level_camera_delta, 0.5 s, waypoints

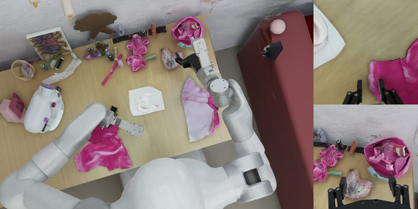R 109 1297 359, -37 59 72, 89 2 45, 71. L -183 1445 123, 7 100 5, -38 7 -92, 28. Camera 1484, 0 99 12, 100 0 0

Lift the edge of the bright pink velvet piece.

L510511492495517507499
